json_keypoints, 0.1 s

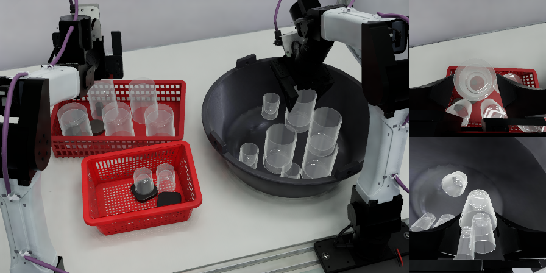R 361 -304 82, 30 5 -95, 17 -98 0, 66. L 518 145 160, 89 -20 -40, -22 -98 0, 90. Camera -434 140 885, 67 -18 -72, -26 -97 0
{"right": {"points": [324.2, -310.0, 195.9, 353.2, -261.6, 81.6, 368.1, -346.1, 81.8]}, "left": {"points": [410.4, 169.2, 208.1, 505.5, 91.2, 160.0, 529.8, 198.7, 160.0]}}

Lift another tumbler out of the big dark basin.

{"right": {"points": [326.1, -311.7, 261.9, 359.7, -278.3, 149.5, 367.5, -321.9, 147.6]}, "left": {"points": [385.4, 174.4, 263.4, 480.2, 95.7, 215.7, 504.4, 203.6, 214.1]}}
